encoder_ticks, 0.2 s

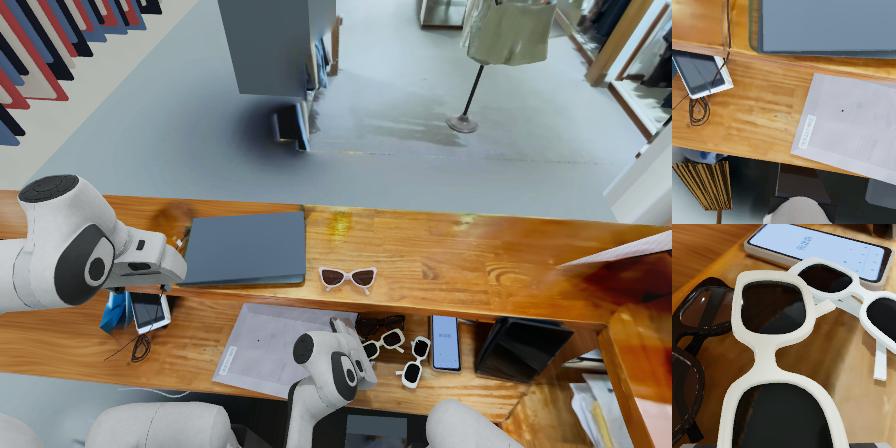R joints -36 -70 111 -150 51 129 133, 271 -95 69, 26 -58 -77, -91 -42 1, 48. L joints 5 -58 6 -142 6 84 46, 229 379 485, 0 0 -100, 14 -99 0, 78. Camera -68 -27 1091, 62 4 -78, 7 -100 0
1641,1254,3312,343,2634,3515,3557,48,2104,1383,2121,429,2112,3005,2567,78

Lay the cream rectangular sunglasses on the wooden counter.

1658,1256,3302,329,2630,3502,3572,44,2104,1383,2121,429,2112,3005,2567,78
